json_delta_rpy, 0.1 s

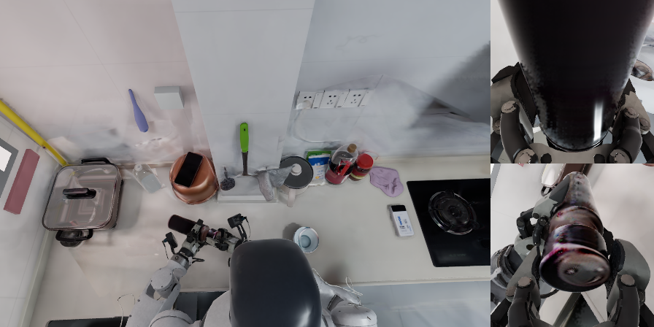R 323 164 220, 42 87 -25, 45 -45 -77, 68. L 366 206 198, 85 -47 -25, 34 12 93, 80. Camera 76 33 1307, 46 -1 -89, -4 -100 -1

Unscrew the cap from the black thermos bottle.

{"right": {"position": {"x": 0.4, "y": 0.0, "z": 0.2}, "rotation": {"roll": -4.7, "pitch": -9.4, "yaw": 3.3}, "grip": 0.22}, "left": {"position": {"x": 0.3, "y": 0.8, "z": -0.2}, "rotation": {"roll": 0.1, "pitch": 0.0, "yaw": 0.1}, "grip": 0.33}}
